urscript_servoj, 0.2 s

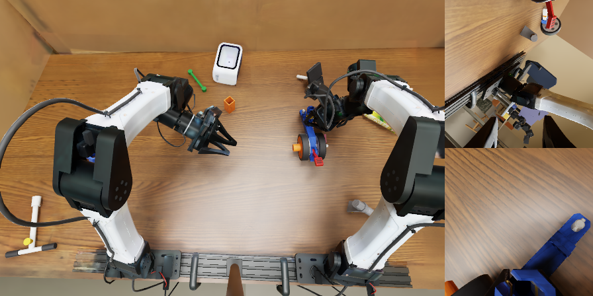R joints -7 115 81 -48 -28 -47, 412 -221 79, 19 45 -87, 70 -69 -20, 20. L joints -13 115 83 -74 64 -14, 284 25 172, -34 -85 -41, 35 -52 78, 31. Camera 42 6 748, 38 5 -92, 2 -100 -5
servoj([-0.1212, 2.0155, 1.4109, -0.8405, -0.4965, -0.8182]) # right
rq_move(203) # right
servoj([-0.2320, 2.0089, 1.4477, -1.2957, 1.1165, -0.2403]) # left
rq_move(177) # left

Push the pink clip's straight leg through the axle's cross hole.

servoj([-0.1310, 2.0558, 1.3945, -0.8171, -0.5725, -0.7681]) # right
rq_move(255) # right
rq_move(179) # left
